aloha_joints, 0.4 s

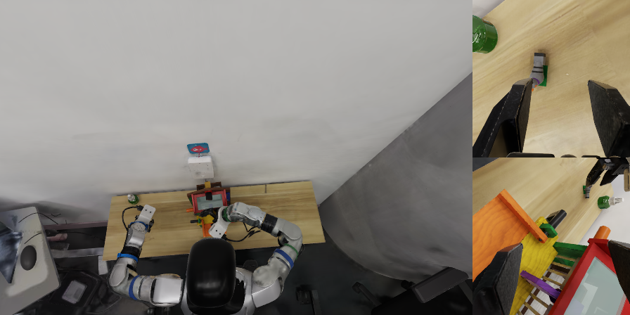R joints -67 -44 62 -10 -6 -9 45, 237 53 202, -1 73 -69, 43 62 66, 64. L joints -16 63 -18 10 -29 37 -15, 272 330 69, 49 9 -87, -40 -86 -32, 41. Camera 30 -40 1205, 43 -2 -90, -1 -100 2
[-0.281, 1.104, -0.318, 0.179, -0.499, 0.642, -0.259, 0.50, -1.168, -0.774, 1.076, -0.174, -0.098, -0.151, 0.791, 0.79]

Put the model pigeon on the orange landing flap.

[-0.374, 1.116, -0.400, 0.313, -0.416, 0.650, -0.318, 0.52, -1.168, -0.774, 1.076, -0.174, -0.098, -0.151, 0.791, 0.79]
